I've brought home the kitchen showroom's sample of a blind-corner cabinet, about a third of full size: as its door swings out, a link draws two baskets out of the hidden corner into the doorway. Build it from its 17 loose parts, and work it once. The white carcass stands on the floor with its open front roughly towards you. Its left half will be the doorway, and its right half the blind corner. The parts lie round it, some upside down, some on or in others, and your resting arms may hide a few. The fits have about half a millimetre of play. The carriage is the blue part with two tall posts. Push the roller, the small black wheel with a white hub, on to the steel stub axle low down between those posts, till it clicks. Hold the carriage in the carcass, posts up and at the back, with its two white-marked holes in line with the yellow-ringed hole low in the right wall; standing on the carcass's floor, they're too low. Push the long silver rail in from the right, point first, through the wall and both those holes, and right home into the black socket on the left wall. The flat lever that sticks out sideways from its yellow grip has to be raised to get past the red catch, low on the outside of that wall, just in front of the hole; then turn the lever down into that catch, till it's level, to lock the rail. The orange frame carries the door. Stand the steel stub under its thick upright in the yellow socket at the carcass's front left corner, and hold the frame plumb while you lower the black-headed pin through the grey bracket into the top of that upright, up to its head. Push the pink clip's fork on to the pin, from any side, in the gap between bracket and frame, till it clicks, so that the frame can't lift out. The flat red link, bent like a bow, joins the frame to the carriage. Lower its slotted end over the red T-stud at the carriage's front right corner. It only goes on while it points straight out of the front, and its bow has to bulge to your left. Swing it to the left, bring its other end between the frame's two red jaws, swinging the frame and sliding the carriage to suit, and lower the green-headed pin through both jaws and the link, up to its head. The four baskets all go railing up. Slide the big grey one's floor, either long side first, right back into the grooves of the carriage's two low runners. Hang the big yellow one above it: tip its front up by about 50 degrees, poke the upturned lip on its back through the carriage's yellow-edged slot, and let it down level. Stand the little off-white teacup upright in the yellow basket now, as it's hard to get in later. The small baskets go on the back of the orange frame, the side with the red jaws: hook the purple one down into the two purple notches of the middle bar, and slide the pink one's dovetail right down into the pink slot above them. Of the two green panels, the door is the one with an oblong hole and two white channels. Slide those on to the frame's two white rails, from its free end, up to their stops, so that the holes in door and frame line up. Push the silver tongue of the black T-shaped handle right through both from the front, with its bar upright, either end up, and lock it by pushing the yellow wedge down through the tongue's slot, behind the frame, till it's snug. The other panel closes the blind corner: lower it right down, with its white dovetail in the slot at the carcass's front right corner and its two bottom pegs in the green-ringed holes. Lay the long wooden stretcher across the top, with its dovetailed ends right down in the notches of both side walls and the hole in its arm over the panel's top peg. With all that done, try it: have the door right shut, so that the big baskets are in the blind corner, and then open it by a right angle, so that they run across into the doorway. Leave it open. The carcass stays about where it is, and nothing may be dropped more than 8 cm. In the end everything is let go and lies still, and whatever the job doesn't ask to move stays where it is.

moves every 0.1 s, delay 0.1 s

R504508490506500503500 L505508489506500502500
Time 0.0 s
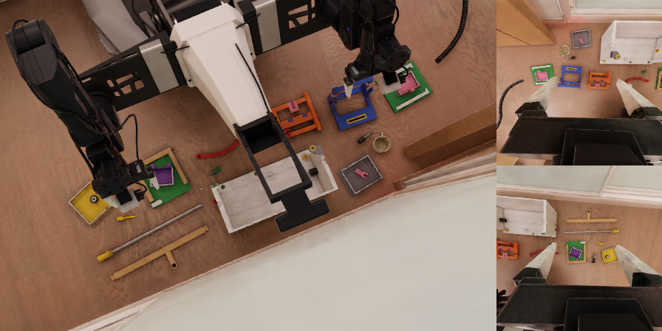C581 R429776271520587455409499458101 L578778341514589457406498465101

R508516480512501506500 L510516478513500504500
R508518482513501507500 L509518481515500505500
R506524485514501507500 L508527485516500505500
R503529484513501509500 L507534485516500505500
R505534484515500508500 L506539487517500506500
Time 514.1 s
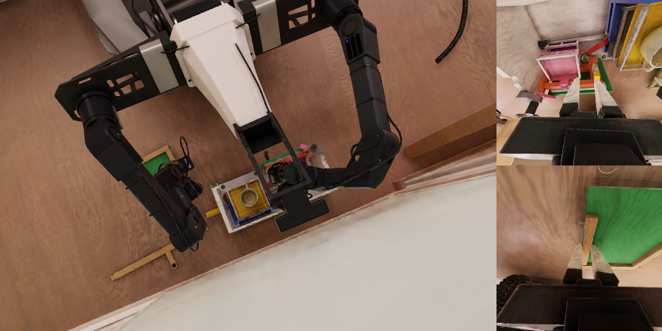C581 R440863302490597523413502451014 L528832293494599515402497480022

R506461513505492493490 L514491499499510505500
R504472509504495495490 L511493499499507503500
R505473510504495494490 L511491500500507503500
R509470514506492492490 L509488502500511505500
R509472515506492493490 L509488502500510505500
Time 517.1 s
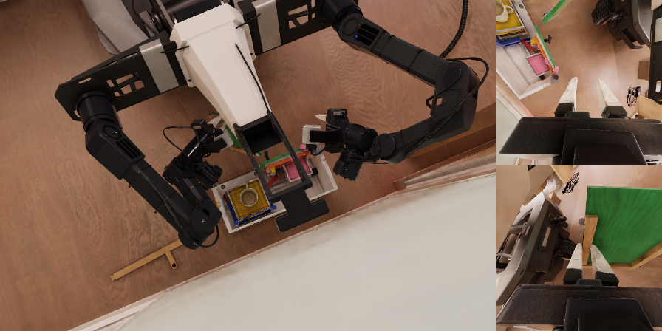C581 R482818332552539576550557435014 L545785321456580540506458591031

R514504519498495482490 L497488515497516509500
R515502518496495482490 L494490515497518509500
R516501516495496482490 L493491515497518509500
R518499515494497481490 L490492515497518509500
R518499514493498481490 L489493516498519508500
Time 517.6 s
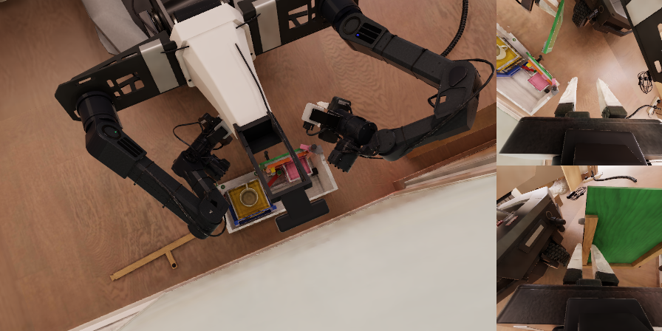C581 R490821339557528577571530436014 L543779329457576549540467586031

R518497513493498482490 L488495517498519508500
R518497512493499482490 L487496518498520508500
R518496511492499482490 L491499512499512505500
R518496511492500482490 L496500506500505502500
R518495511492500482490
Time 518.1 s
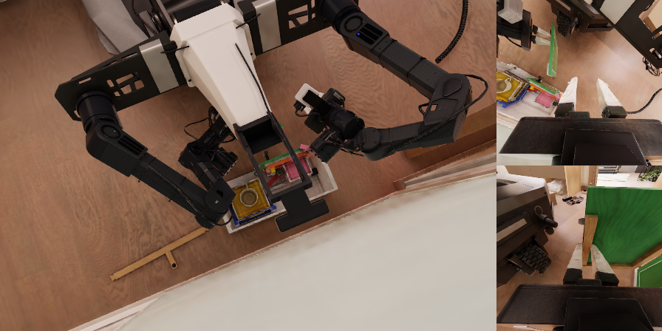C581 R497821343563523575576501436014 L539778335462574556560474575031

R518495511492500482490
R518495510492500482490
R519494509491501482490
R519494509491502482490
R519493509491502482490
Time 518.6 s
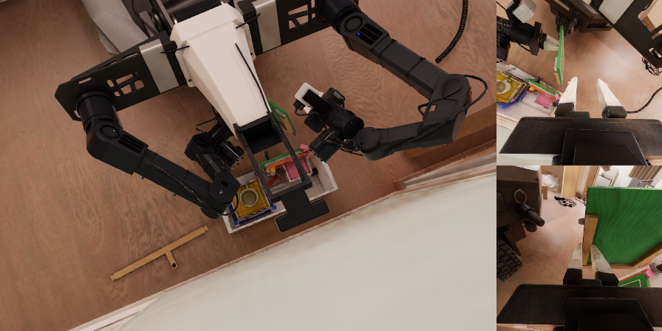C581 R507820347570515570570465438014 L539778335462574556561474575031

R518493509491502482490
R519492508491502482490
R520492507492502482490
R521492506492502482490
R523492504491503482490
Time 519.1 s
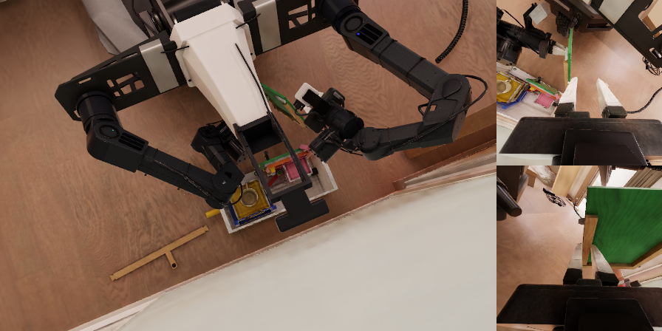C581 R514819349574506567556439444014 L539778335462574556561474575031

R524492504491504482490
R526490503492504482490
R526490502493504484490
R520491502496503488490
R516492501497502491490
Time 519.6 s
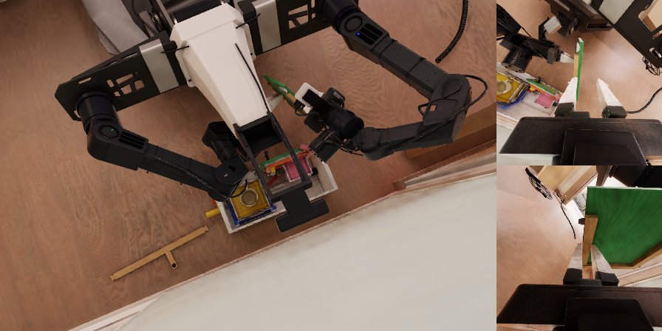C581 R525817350579496562534419452014 L539778335462574556561474575031

R514494502498501492490
R514493501498501493490
R512493501499501494490
R510493501499500495490
R509494501499500495490
